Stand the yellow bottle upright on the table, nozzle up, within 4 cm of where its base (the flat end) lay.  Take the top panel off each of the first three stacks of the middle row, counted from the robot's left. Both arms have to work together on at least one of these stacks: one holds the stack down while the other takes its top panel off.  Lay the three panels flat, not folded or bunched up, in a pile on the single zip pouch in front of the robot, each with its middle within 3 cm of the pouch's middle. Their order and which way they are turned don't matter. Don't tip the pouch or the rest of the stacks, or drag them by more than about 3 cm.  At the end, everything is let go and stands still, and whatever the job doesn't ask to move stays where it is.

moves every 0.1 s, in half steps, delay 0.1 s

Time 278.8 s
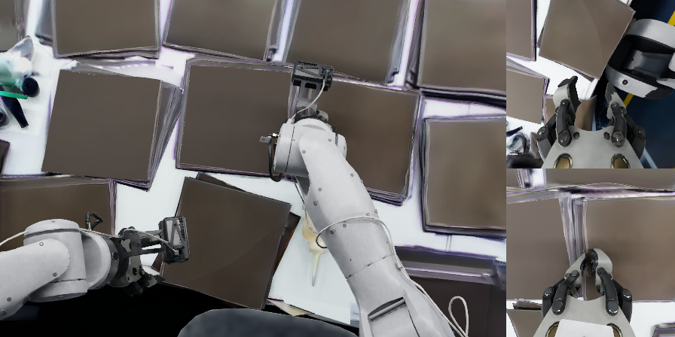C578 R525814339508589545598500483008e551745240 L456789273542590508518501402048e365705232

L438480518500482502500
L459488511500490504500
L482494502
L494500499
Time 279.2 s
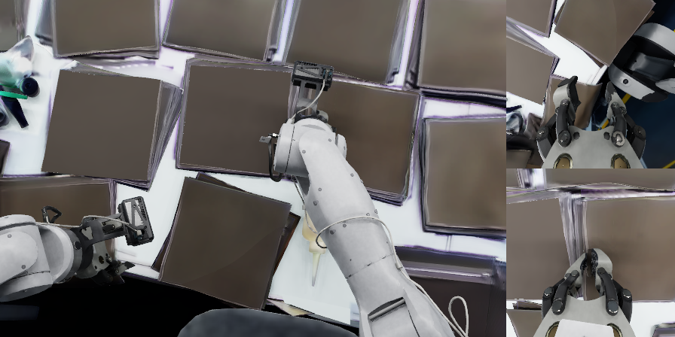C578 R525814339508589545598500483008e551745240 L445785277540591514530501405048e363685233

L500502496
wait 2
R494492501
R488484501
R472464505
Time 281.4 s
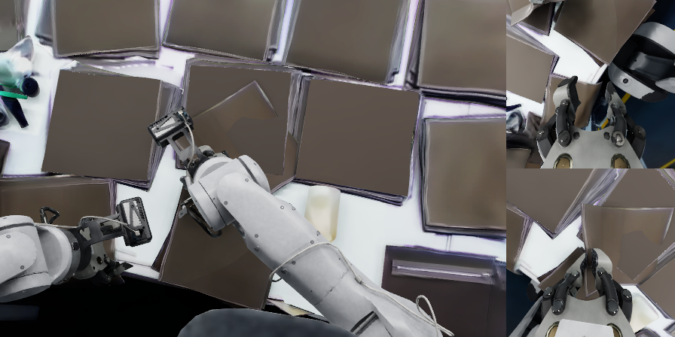C578 R474801313471589534577501563008e549746238 L444785277539591514530501405048e363684233

R518502421502448498492
R524502420502448500492
R530502420500448500492
R536514413500448498492
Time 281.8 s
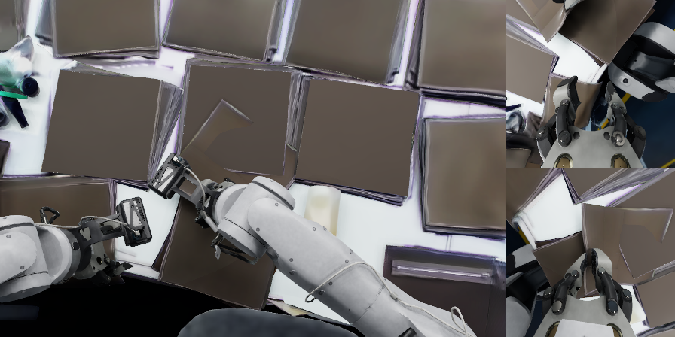C578 R476801299461589523552501585008e561748234 L444785277539591514530501405048e363684233

R535524407502450498492
R516536397500468500492
R497542392500486500492
R481540394500494500492
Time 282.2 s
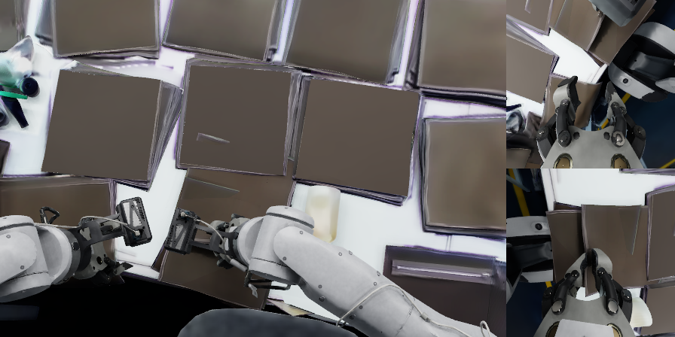C578 R480807278456589512526500597008e573750227 L444785277539591514530501405048e363684233

R478534404
R484522433
R488514455
R496504482
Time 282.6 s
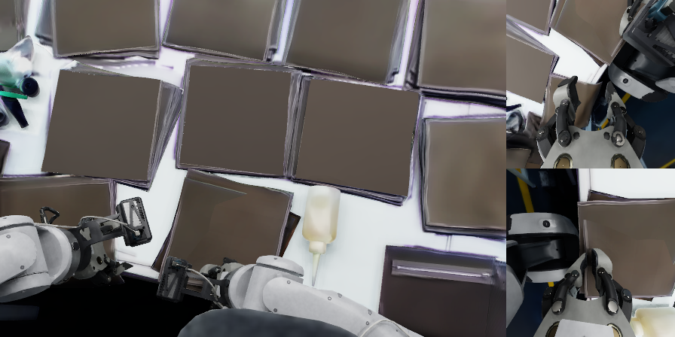C578 R477812264456589511525500597008e574754220 L444785277539591514530501405048e363684233

R497500494
hold
hold
R500498502500500500540
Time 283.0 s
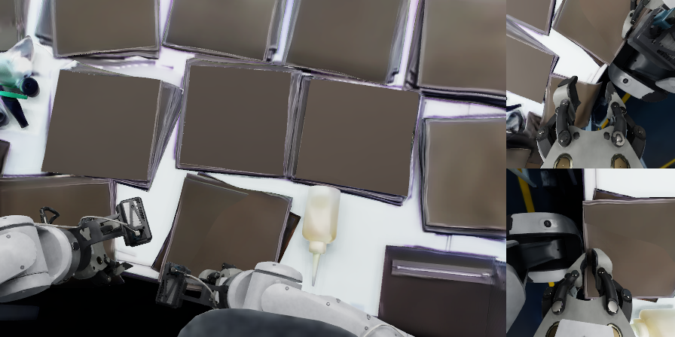C578 R477813263456589511525500597008e574754219 L444785276539591514530501405048e363684233

R498496502500500500540
R498486502500500500540
R498476500500500500540
R509460507505484493540
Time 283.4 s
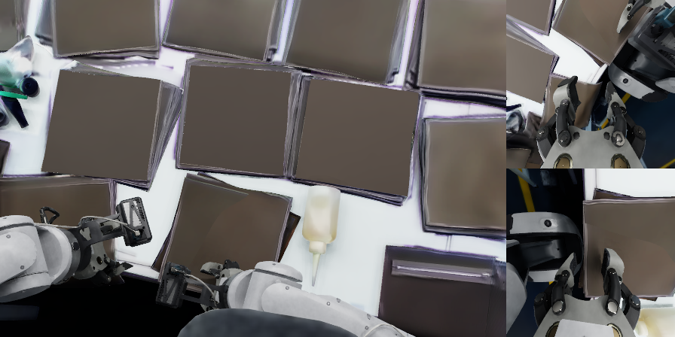C578 R477811263457590510525501597060e574753221 L444785277539591514530501405048e363684233

R520450514510466487535
R529440527514456482518
R534438530516450480507
R541446537518448480500e521432576
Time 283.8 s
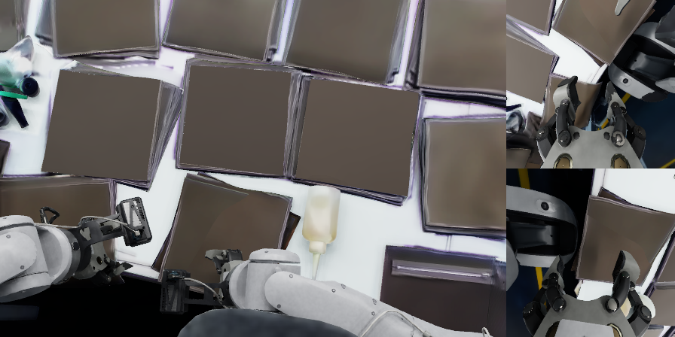C578 R482802265464593506500494600094e576748228 L444785276539591514530501405048e363684233

R547456539517450478500e527422575
R562474545519450475500
R566484548519450477500
R572498547515450476500e529430539
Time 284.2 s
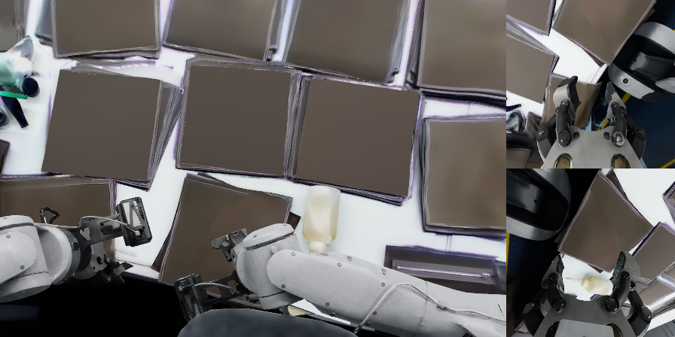C578 R491795271476597505461485591095e580735240 L444785276539591514530501405048e363684233

R575504549515450476500e528428535
R579506555519450475500
R579506551517452476500
R581506550517450474500e505344556
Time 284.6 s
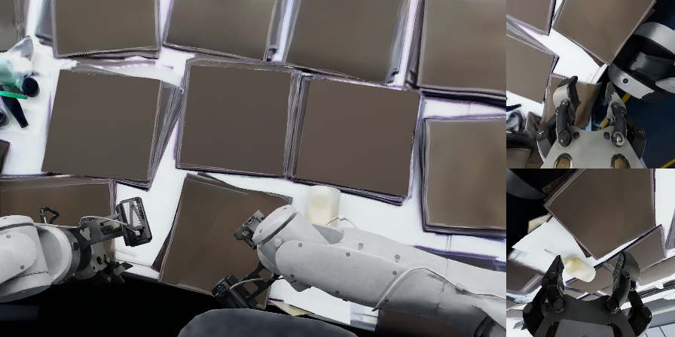C578 R504796279487599509429484568095e585721247 L444785276539591514530501405048e363684233

R586502558519448471500e493354543
R584500556519450471500
R577500551517452474500
R561502539514460480500
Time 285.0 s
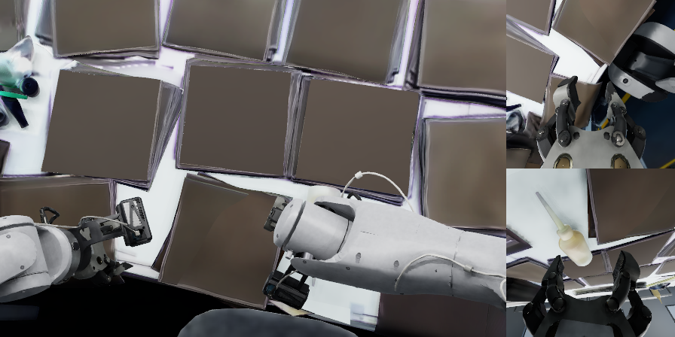C578 R519797289499598518407492536095e585697254 L444785276539591514530501405048e363684233

R552502532510468485500e475426511
R535502522507478489500e467430514
R529496519507484489500
R511498511503492494500
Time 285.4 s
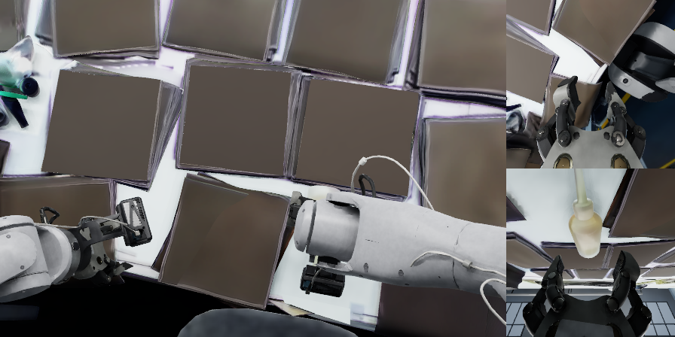C578 R527798294503597525401499516095e582686255 L444785276539591514530501405048e363684233

R504500503e490488503
hold
hold
hold
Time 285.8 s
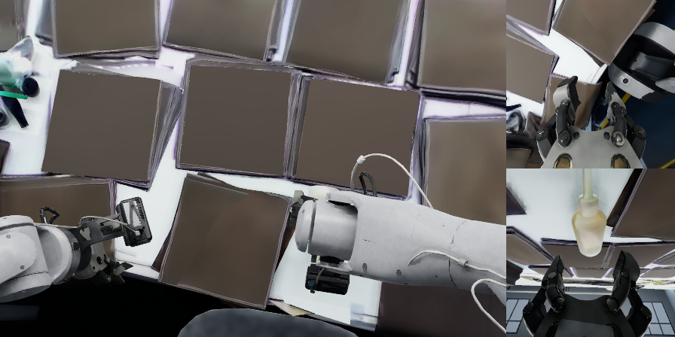C578 R528798295505597525401501514095e580684256 L444785276539591514530501405048e363684233

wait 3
R501512494500502500500
R502524488
R502548486
R503562492e467520514
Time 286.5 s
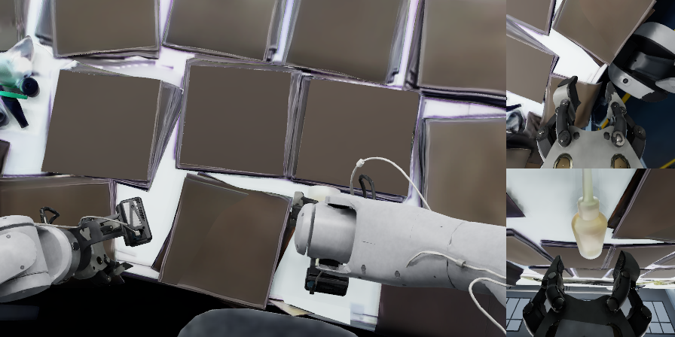C578 R528802294505596526401501515095e579686257 L444785276539591514530501405048e363684233

R501560494e460514517
R504548498
R500532498
R500522496
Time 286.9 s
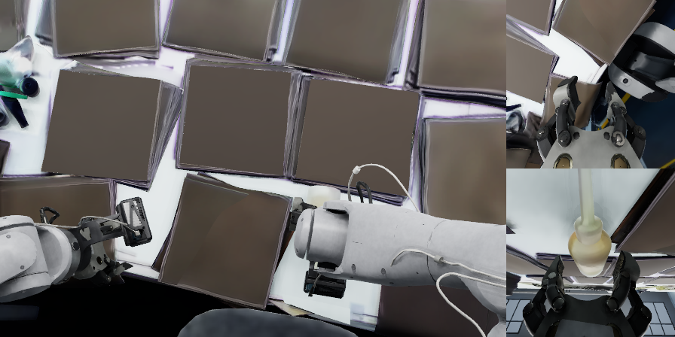C578 R529811294505597526401501515095e574690259 L444785276539591514530501405048e363684233

R498510498
R500504498e490494503
Re490492503
hold
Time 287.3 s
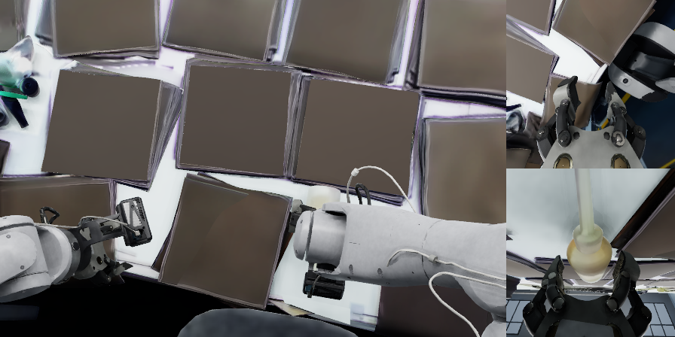C578 R529813294505597526401501515095e573691259 L444785276539591514530501405048e363684233

hold
hold
hold
R500502500500502500460
R500502500500502500460
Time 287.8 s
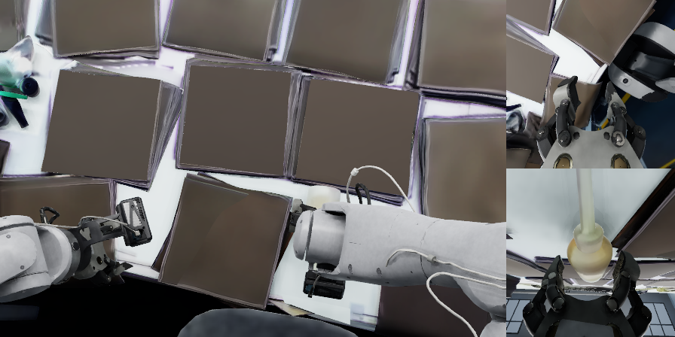C578 R529813294505596526401501515089e573690259 L444785276539591514530501405048e363684233

R500500498500500500466
R500500500500500500484
R500500500500500500485
R500500502500500500485
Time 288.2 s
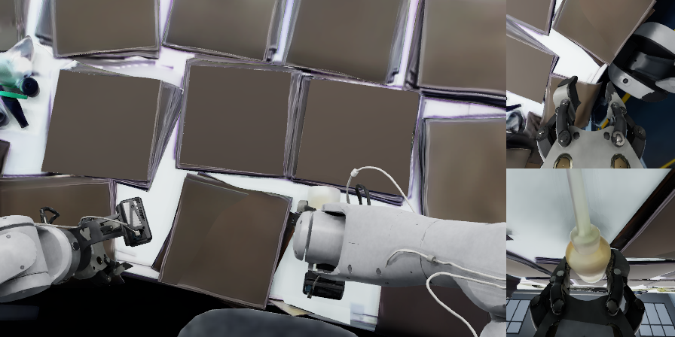C578 R529813294505597526401501516066e573690259 L444785276539591514530501405048e363684233

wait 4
R500486500
R500474500500502502490
R498458500490514515490
R498450502479526529490e544460480
R501456512476532535490
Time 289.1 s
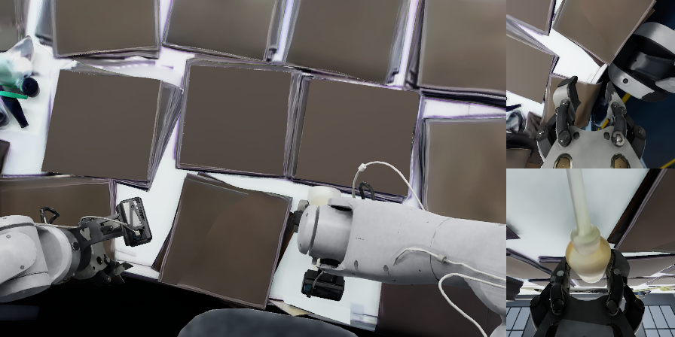C578 R528806292497599517403493524066e577687257 L444785276539591514530501405048e363684233

R504470518476534537490
R504478516476536537490
R504482514476536537490
R501484512474534537490
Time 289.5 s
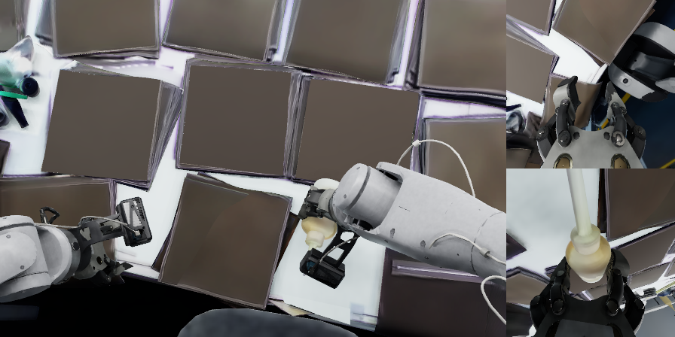C578 R527802294476597504414477545066e585685254 L444785276539591514530501405048e363684233

R503486512474534537490
R501486512474536535490
R501488510474536535490
R501490510474534537490
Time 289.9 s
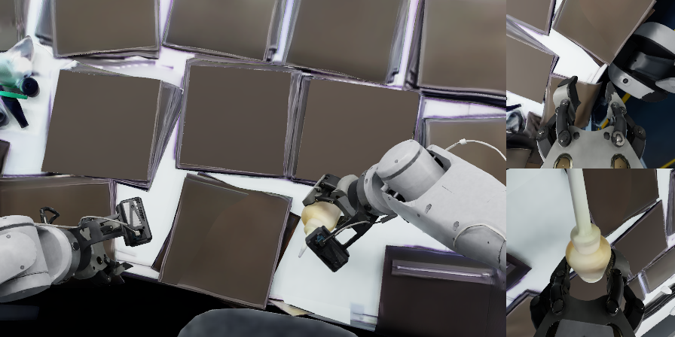C578 R526798296449586494438468571066e592692250 L444785276539591514530501405048e363684233

R503492510472534538490
R503496510472534538490
R501496510474534537490
R501500508472534536490
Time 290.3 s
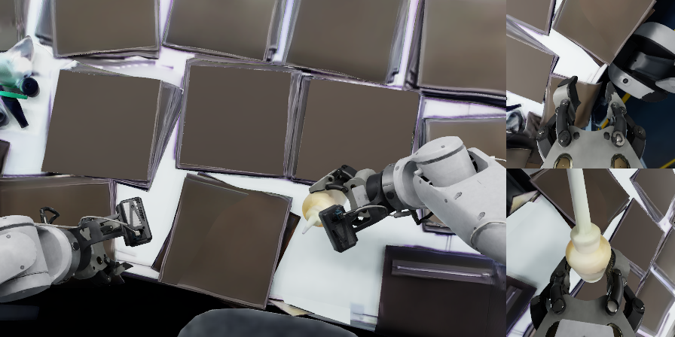C578 R526796297426567494466470589065e595701247 L444785276539591514530501405048e363684233

R501500508472534536490
R501506508472534538490e509564475
R503510506472534538490e507566473
R503518506474534535490
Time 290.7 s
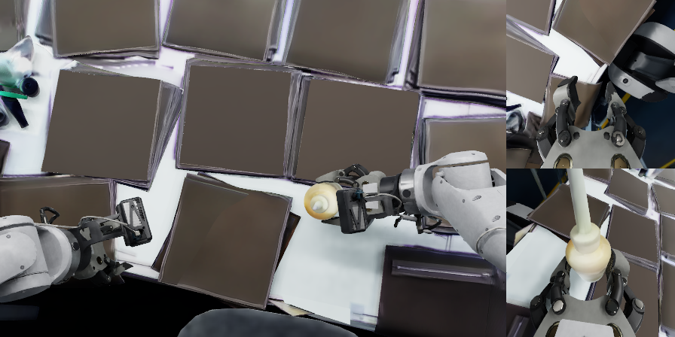C578 R525796299412548501490481598065e596710244 L444785276539591514530501405048e363684233

R502524504476530531490
R502524502481524525490
R498522500484518520490
R496516499492510513490
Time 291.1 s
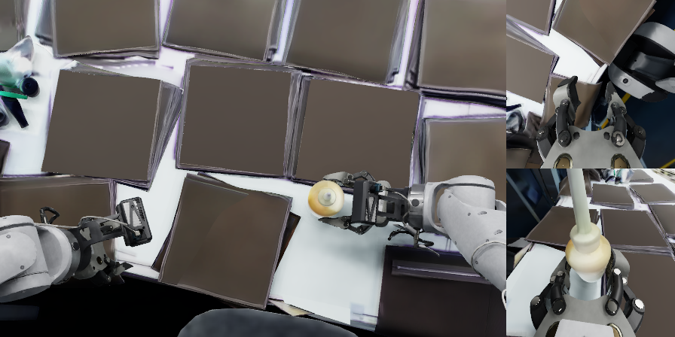C578 R526800300406530513512496599065e595721240 L444785276539591514530501405048e363684233

R496516499497504506490
R498506500
hold
hold
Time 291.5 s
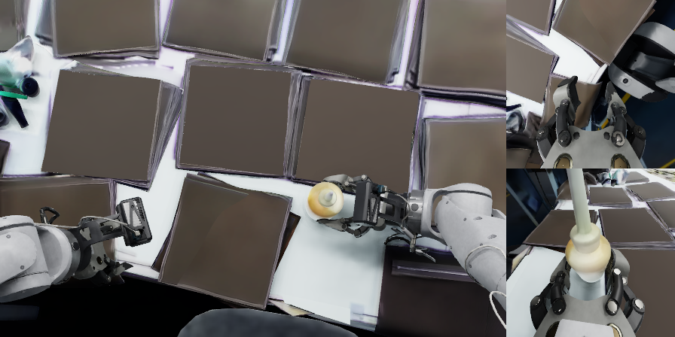C578 R526802300405527515515499599065e593725240 L444785276539591514530501405048e363684233

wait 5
R500506500
R500512500
R498516500
R498516498
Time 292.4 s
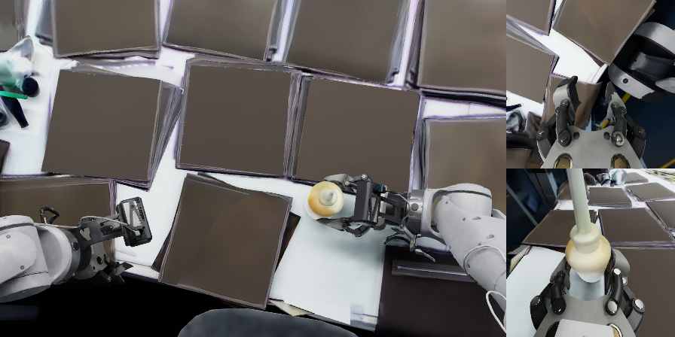C578 R526803300405526515516499599065e592726240 L444785276539591514530501405048e363684233

R498516498
R500516498
R500500500500500500490
R500500500
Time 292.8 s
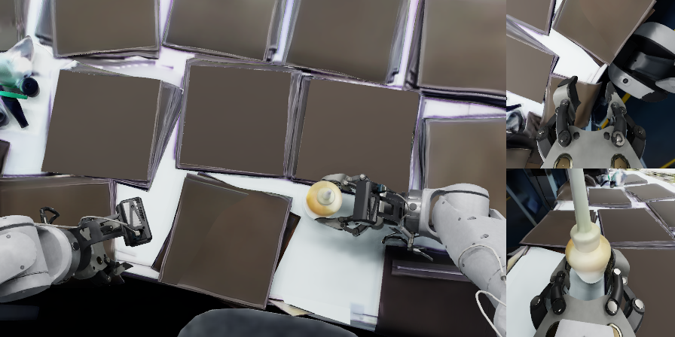C578 R525804300404525515516500599065e590727240 L444785276539591514530501405048e363684233

hold
hold
hold
R502502500500500500535
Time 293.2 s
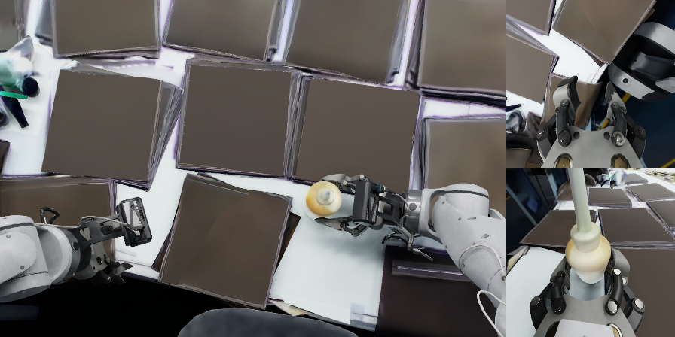C578 R525804300404525515516500599065e590727240 L444785276539591514530501405048e363684233

R502502500500500500535
R500502500500500500527
R498502498500500500508
hold
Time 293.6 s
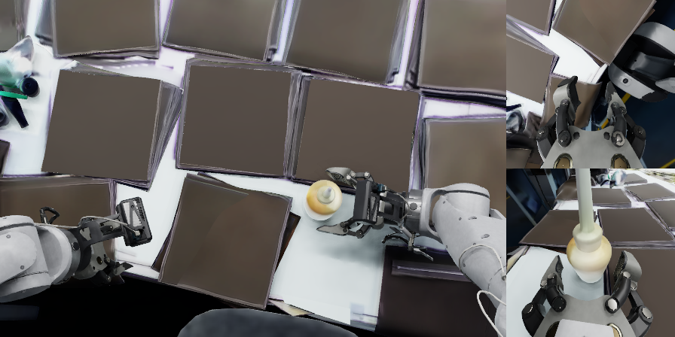C578 R526804301404525516516499599098e590727240 L444785276539591514530501405048e363684233

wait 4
R520494498
R539488493
R563462490
R573440491
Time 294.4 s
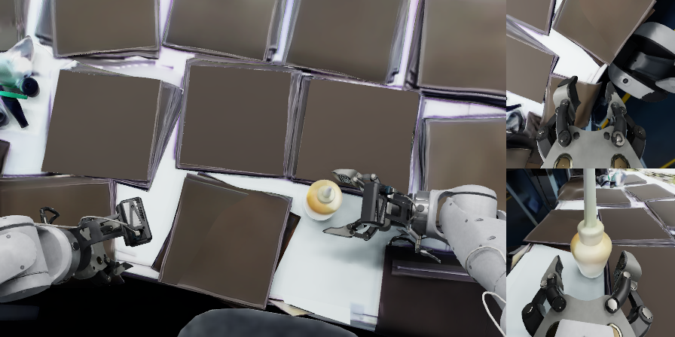C578 R530802299404524515515500599098e593725239 L444785276539591514530501405048e363684233

R570428495
R558432495
R538452497
R528468499
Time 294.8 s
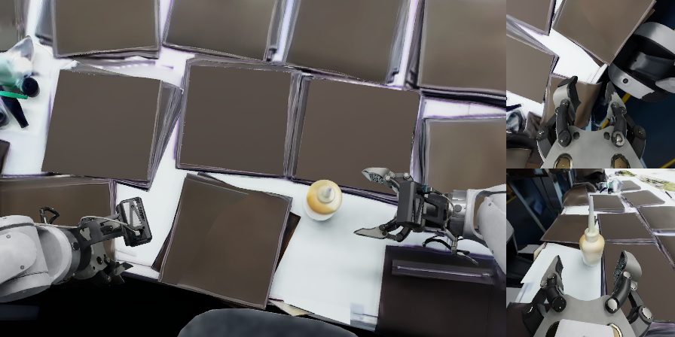C578 R541790298404525515516500599098e603716235 L444785276539591514530501405048e363684233

R512486499
R506496499
hold
hold
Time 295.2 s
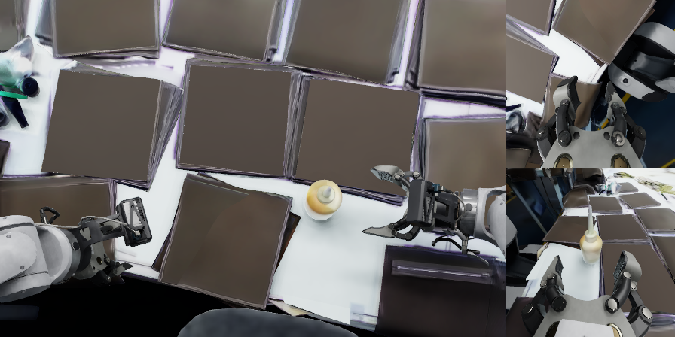C578 R543787298404525516516499599098e605713233 L444785276539591514530501405048e363684233

hold
hold
hold
hold
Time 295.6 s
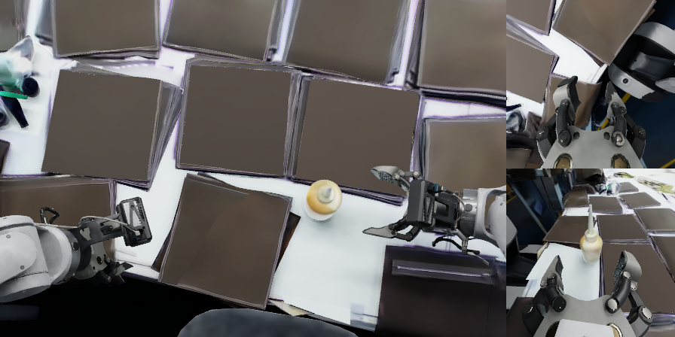C578 R543787297404525516516499599098e605713233 L444785276539591514530501405048e363684233

hold
hold
hold
hold
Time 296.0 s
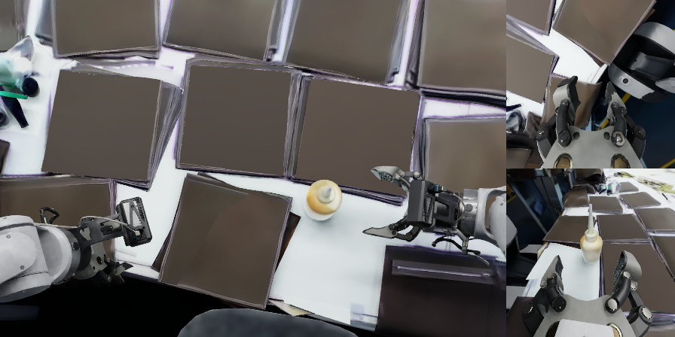C578 R543787297404525516516499599098e605713233 L444785276539591514530501405048e363684233

hold
hold
hold
hold
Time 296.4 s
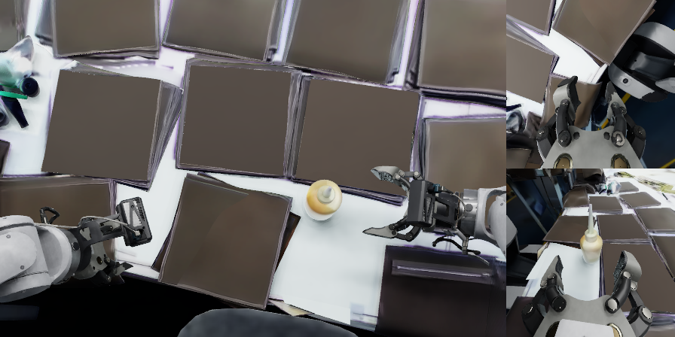C578 R543787297404525516516499599098e605713233 L444785276539591514530501405048e363684233

done
